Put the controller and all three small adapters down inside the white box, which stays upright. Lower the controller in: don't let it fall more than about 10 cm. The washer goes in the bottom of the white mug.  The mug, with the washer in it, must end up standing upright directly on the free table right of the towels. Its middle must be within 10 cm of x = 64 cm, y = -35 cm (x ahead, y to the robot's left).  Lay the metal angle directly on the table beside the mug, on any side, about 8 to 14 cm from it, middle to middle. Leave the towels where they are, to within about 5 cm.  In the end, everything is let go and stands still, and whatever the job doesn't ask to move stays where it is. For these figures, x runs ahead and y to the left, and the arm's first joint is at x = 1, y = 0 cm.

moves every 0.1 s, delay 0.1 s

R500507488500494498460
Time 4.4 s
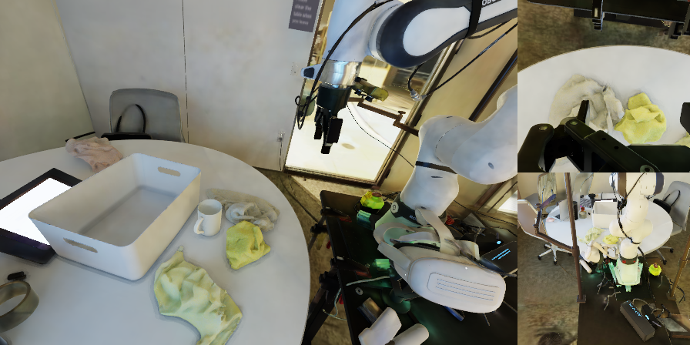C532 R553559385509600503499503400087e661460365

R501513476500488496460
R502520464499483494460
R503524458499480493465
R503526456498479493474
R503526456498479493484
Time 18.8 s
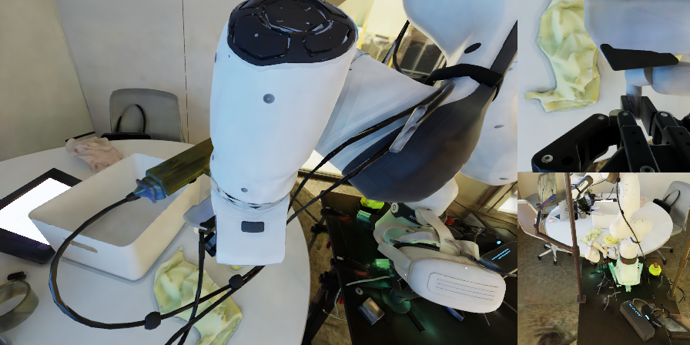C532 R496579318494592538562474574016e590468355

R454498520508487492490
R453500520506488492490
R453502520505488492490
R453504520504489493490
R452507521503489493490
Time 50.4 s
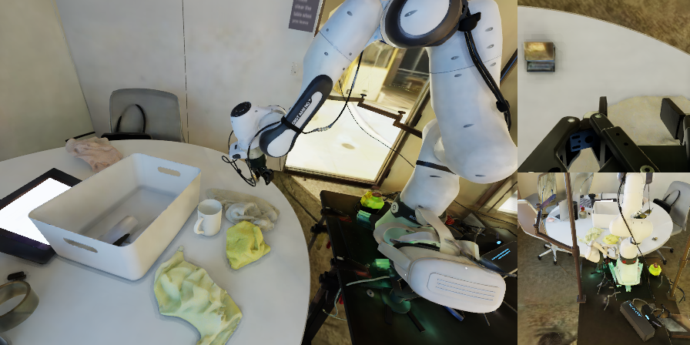C532 R524623429532591527569497428056e580476385

R526484454492503509500
R526484454493503508500
R526485454494503508500
R526485455495502507500
R526486456496502506500
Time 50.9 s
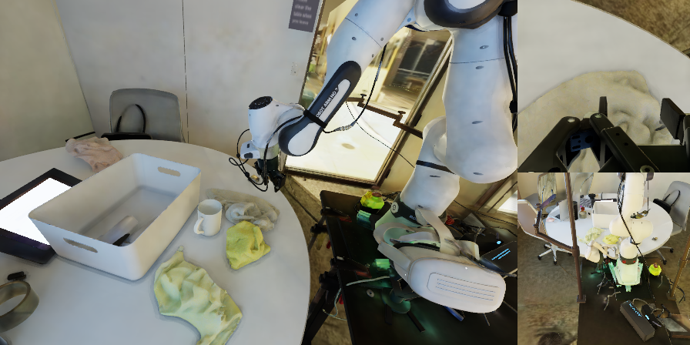C532 R531619412525595518568496426056e591468381

R526487456497502506500
R525488456499503505500
R526489455500503504500
R525489454500502503500
R525490454501502502500
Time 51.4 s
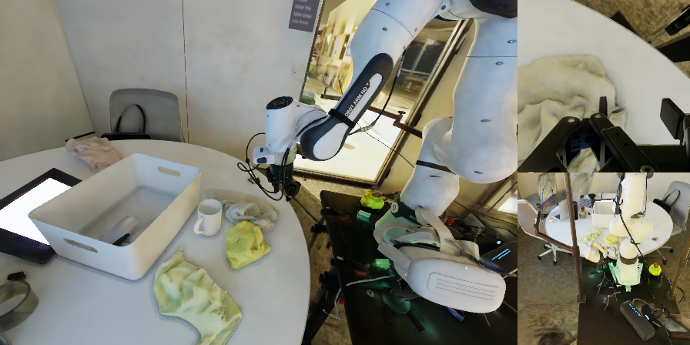C532 R540616396523596515567495426056e600462376

R524491455502502501500
R524492456503502501500
R525493457504501499500
R527493458505501498500
R528493458506501496500
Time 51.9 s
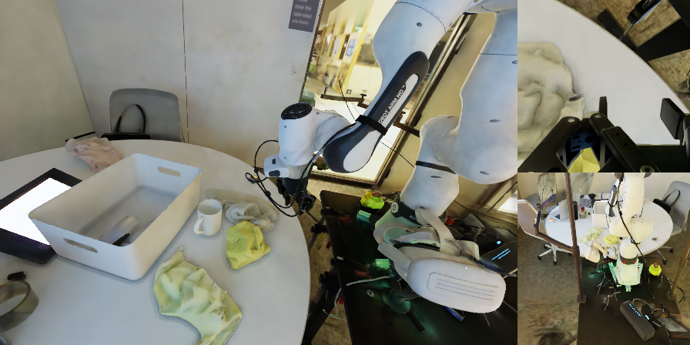C532 R548615379524596517567496426056e605459370

R528493459507501495500
R527494460509501494500
R527495460509501494500
R526497460510501493500
R526499461511501492500
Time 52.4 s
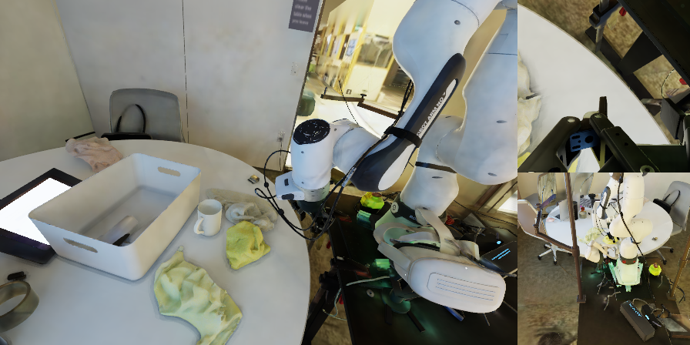C532 R559614363532591526568497427056e607459365

R524501462511501491500
R522504460512501491500
R520506459512501490500
R519507459512501490500
R520509458512501489500
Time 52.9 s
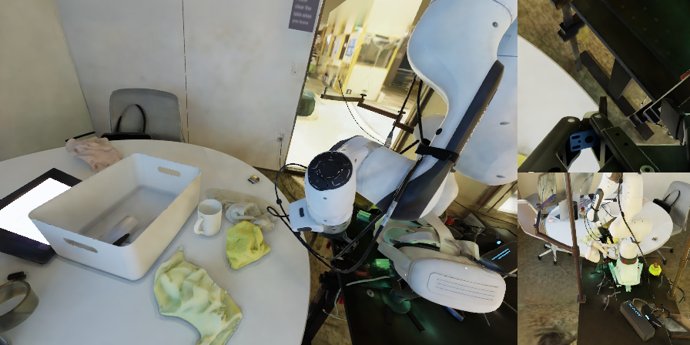C532 R570614349541583538569499428056e602462359

R521510458512501489500
R521511457512501489500
R520513460511501489500
R518514464510501490500
R515514470509501492500
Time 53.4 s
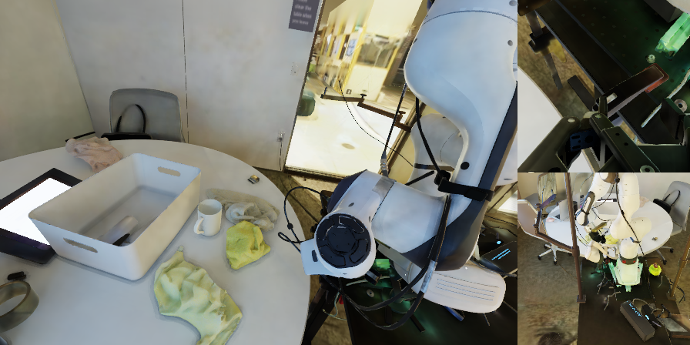C532 R580617335550571548570498429056e591468352

R512513476509502494500
R509510480508502495500
R506508483507502496500
R504507487505502497500
R503507490505501498500
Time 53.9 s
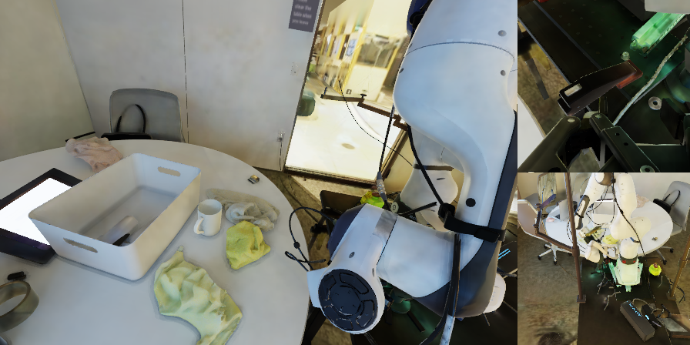C532 R584621329555565553570498429056e583475347

R504508493504501499500
R504508494504501499500
R504508495504501499500
R502507495504501500500
R500505496504501500500
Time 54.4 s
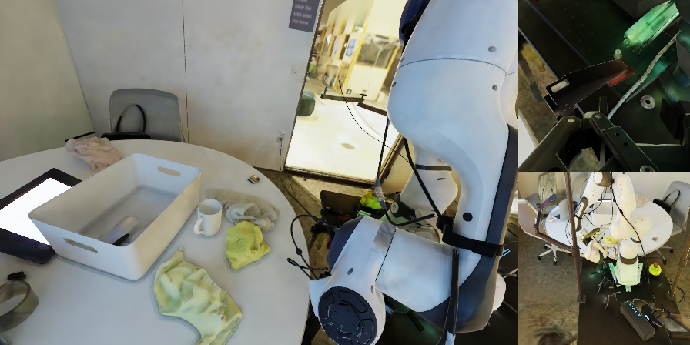C532 R587623327557562554570497429056e581478345

R498503496504501501500
R497502497504501501500
R497501498503501501500
R497500499503501501500
R497501499
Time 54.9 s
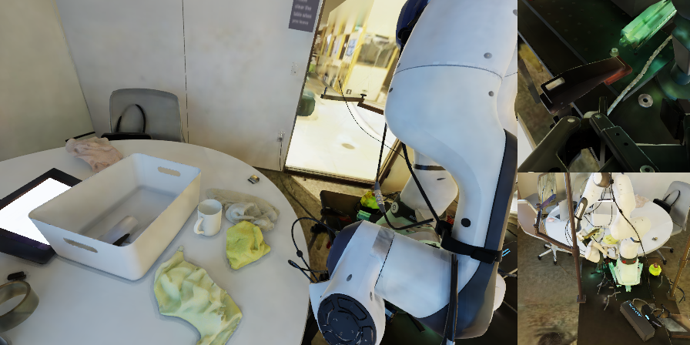C532 R587624327557562554570498428056e580479344

R498501500
R498501501
R498501502
R498501502
R498500502
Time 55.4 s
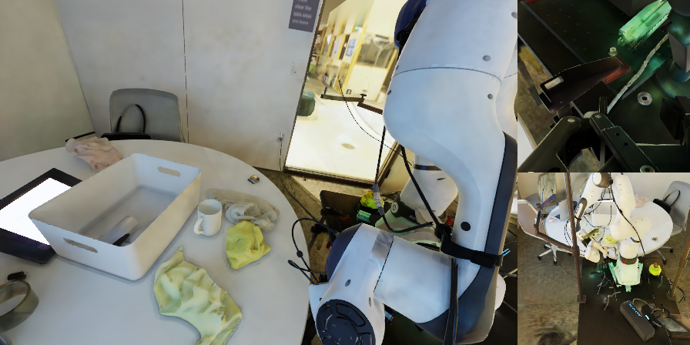C532 R587624326558561554569499428056e579480344

R499500502
hold
hold
R498497495502491500472
R498494488503483500472
R503496486506477498476
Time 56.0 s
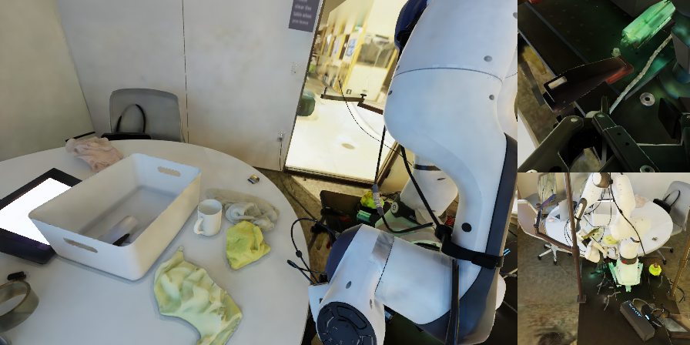C532 R586623326554560559573501432042e579481341

R509500485508475496486
R515506491510478494500
R516510496511482493500
R514512500510487493500
R509511500507492494500
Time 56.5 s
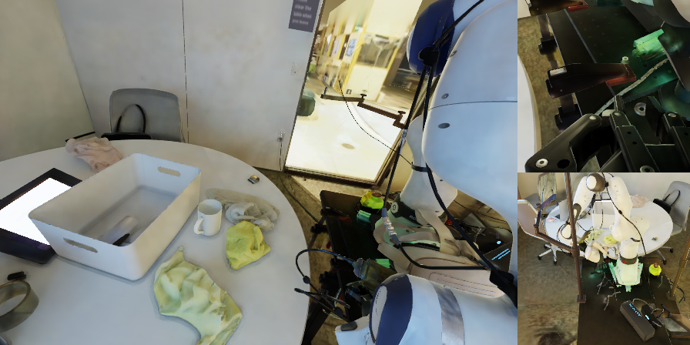C532 R590623324537549579590503456028e580486331

R507509501506495495500
R505507501505496496500
R506506501504497496500
R507506501504496496500
R508506501504496496500
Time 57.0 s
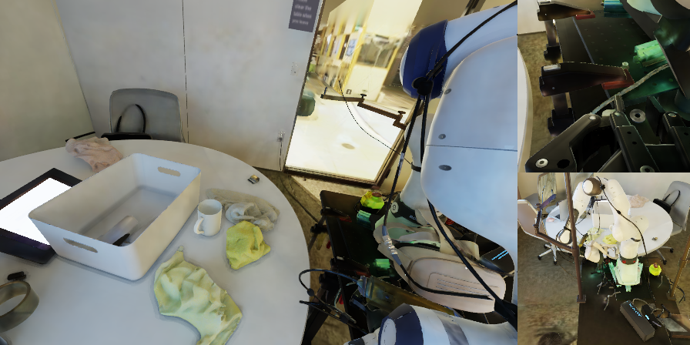C532 R593625325534541585592501462028e578493326

R507506501504497497500
R505505500502498498500
R502504499
R500502499
hold
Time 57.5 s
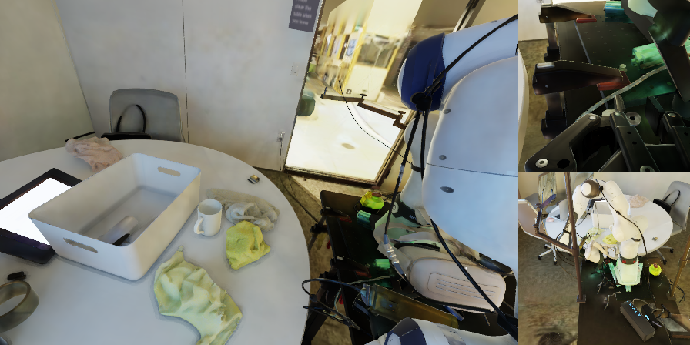C532 R595627325533537587594500465028e578496323

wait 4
R503505502
R505509504
R505509504
R505511504
R504512504
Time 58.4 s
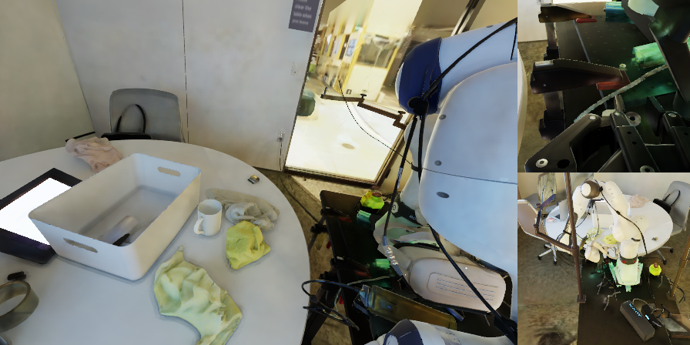C532 R595628326533536587594499465028e577498323

R503513504
R503512503
R503512503
R503512503
R503511503
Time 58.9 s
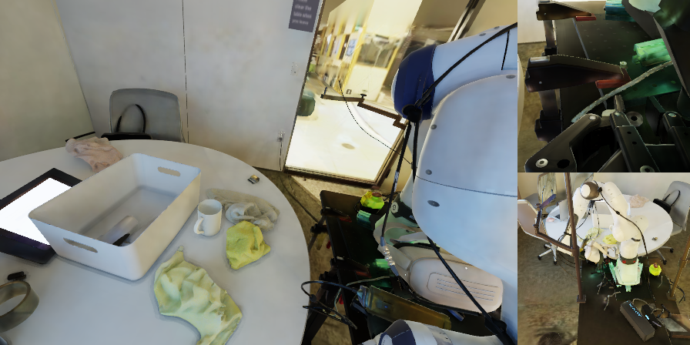C532 R596631328533535588594499465028e576500323

R503510502
R503508501
R503507501
R502506500
R502505500
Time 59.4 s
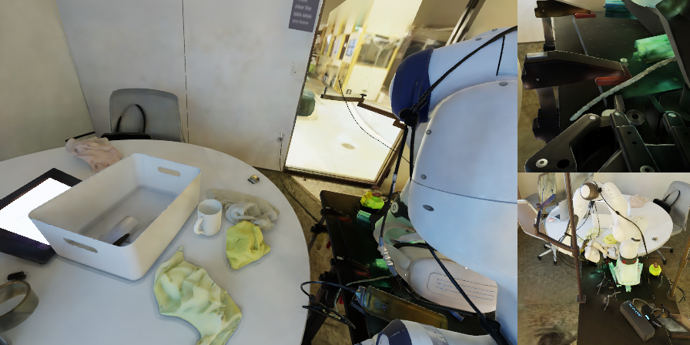C532 R596632329533535588594499465028e576501322

R502505500
R502505500
R502503501
R502502502
R502501502
R502501502
R501501501
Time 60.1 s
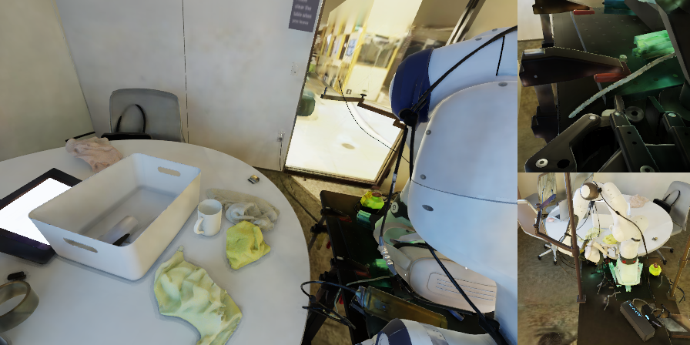C532 R597633328533537587594500465028e576500323

hold
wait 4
R500501501
R501501503
R501501503
R501501502
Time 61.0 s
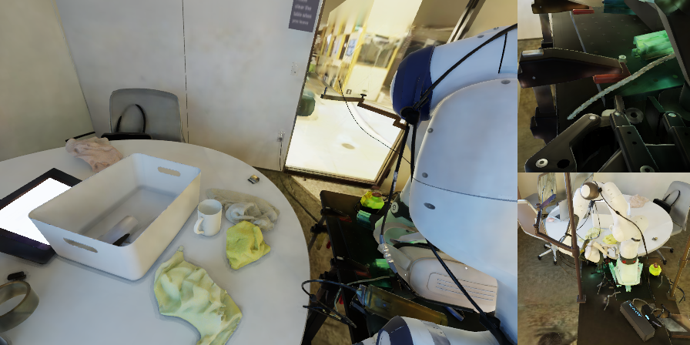C532 R597633329533537587594500465028e576500323

hold
hold
hold
R499501501500500500472
R499501501500500500472
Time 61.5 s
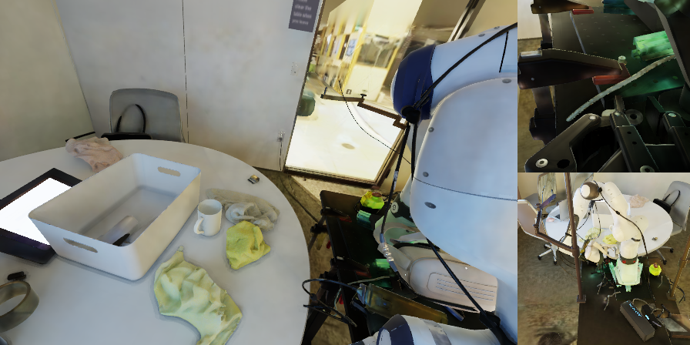C532 R597633329533537587594500465024e576499323

R499501500500500500476
R498501499500500500483
R498501499500500500483
R498501499500500500483
R498501499
R498501499
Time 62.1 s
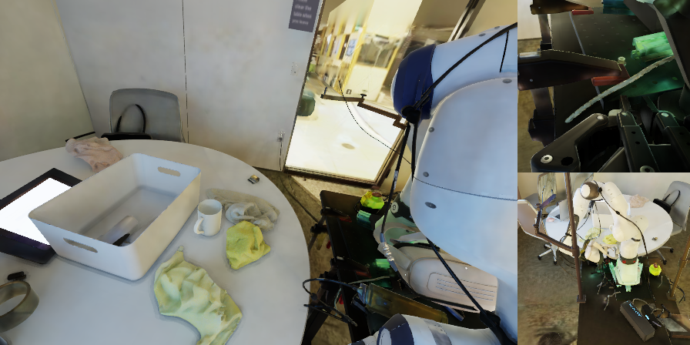C532 R598632330533537587594500465010e576499323

R498502498500500500490
R497502498
R497502498
R497502498
R497501497
R497501497
R497501497
R497501497
R497501497
R497501497
R498501497
R498501497
R498501497
R498501497
R498501497
R498501497
R498501497
R496497495500500500530
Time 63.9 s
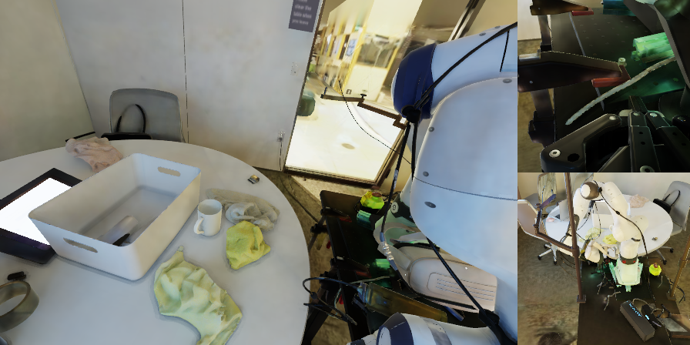C532 R598633330533537587594500465000e576499323

R495493492500500500530
R494490489500500500527
R493487486501500500517
R495487489501500499508
R498487492
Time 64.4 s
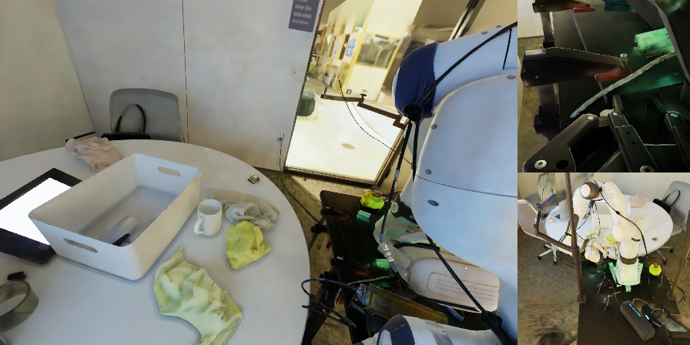C532 R596633327532539586593501464030e577499323

R501487496502500498500
R502487498503500497500
R502486498503500497500
R502486498503500497500
R503488498502500497500
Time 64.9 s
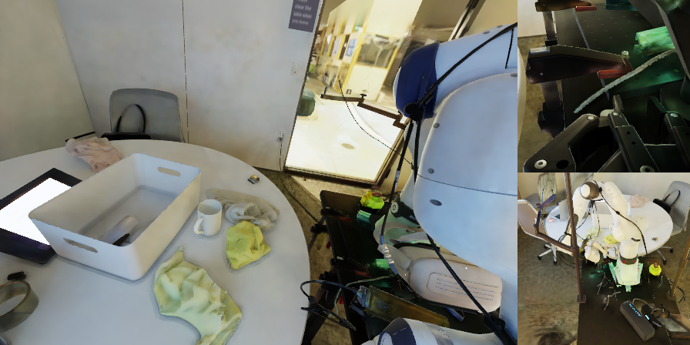C532 R595632327532538587594502465030e577499323

R503491498
R504493499
R503496500
R501498500
hold
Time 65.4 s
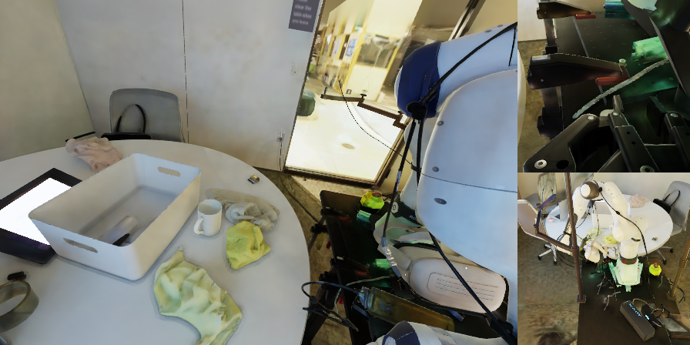C532 R596629326533537587594500465030e577498322

hold
hold
hold
R497498496495506503540
R493495491491512506540
R488493487487518509537
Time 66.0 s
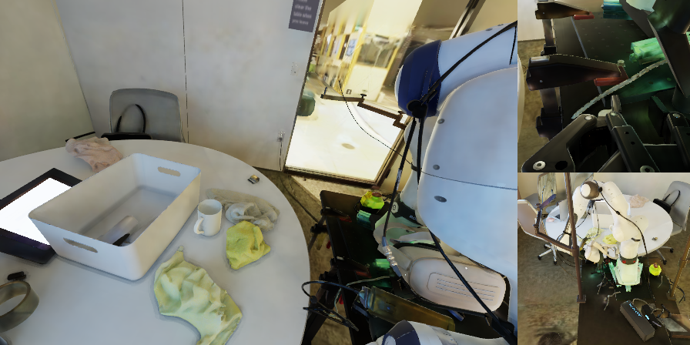C532 R595629325535539585592500462043e577496325

R486492487485521510527
R486491488486523510518
R488491490487524510509
R494495494491517507500
R495497495493516506500
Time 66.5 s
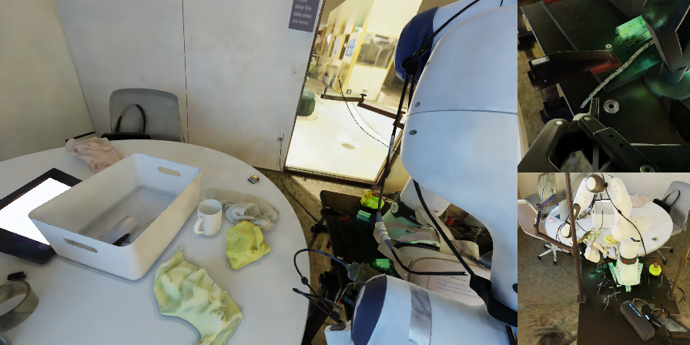C532 R589625319552554566578500438070e577487334

R497499494495516505500
R497500493495516505500
R497502496497512504500
R496502498498511504500
R497502497499512504500
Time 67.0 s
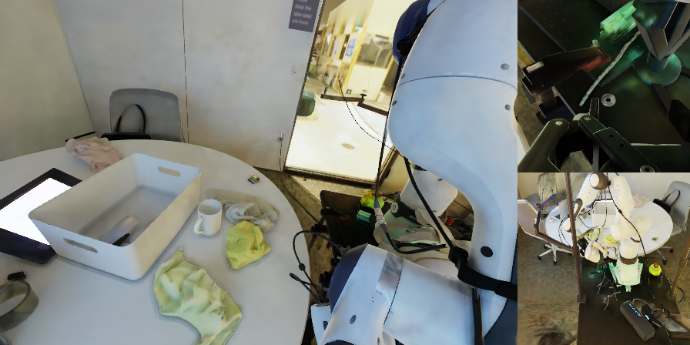C532 R586623317560558554568499426070e577484340

R496502497499513504500
R494501497499514504500
R493501498500512504500
R495502500500509504500
R497504501501506504500
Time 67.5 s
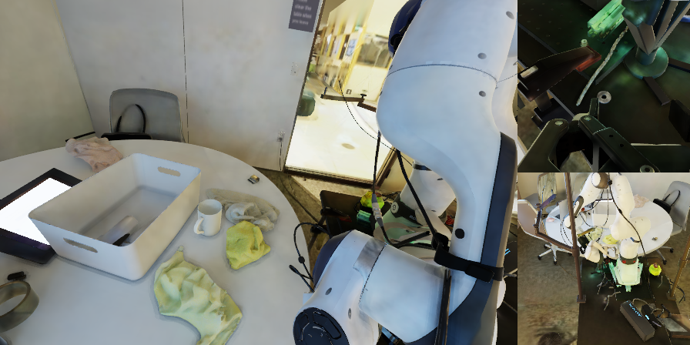C532 R585622315566560545558498418070e577483342

R499505500501504503500
R500506501501503503500
R500506501501503503500
R500506501501503503500
R500505501501502503500
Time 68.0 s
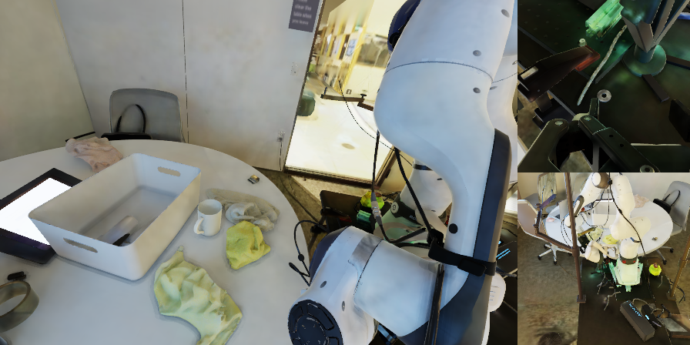C532 R584622315567560544556499417070e577482343

R501503502
R501502501
hold
hold
hold
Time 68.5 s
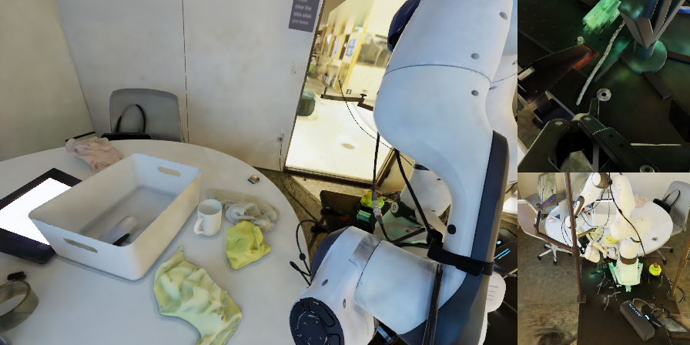C532 R585623315566561543555500416070e577482343

hold
hold
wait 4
R494503508498498503465
R490505515497496506465
R490505516497496505468
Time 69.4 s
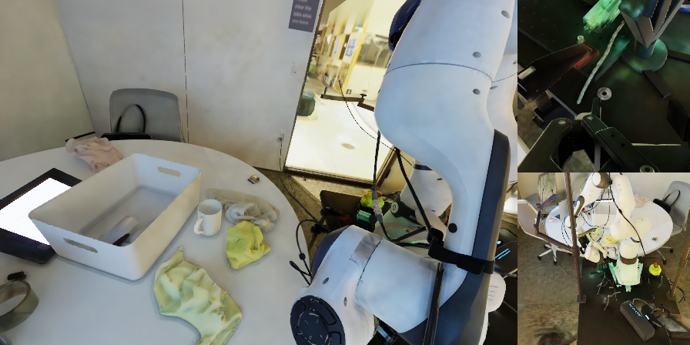C532 R584624316565563543555501416057e578482344

R496503519498494503479
R500502519498494501489
R503503519499493500500
R502503515499494499500
R502502513499494499500
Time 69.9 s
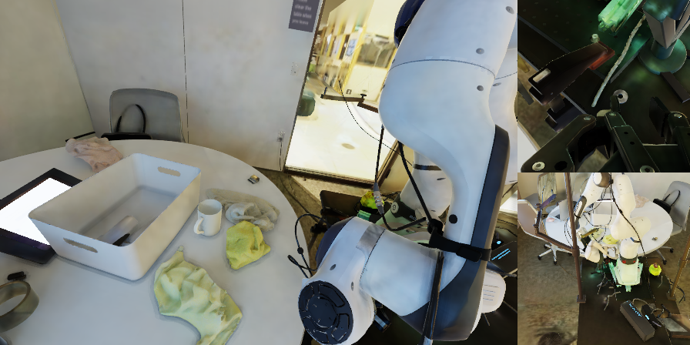C532 R585625322561565545558502418035e579479345

R502502511499495498500
R502501510499495498500
R502501510499495498500
R502501510499495498500
R501501510499495498500
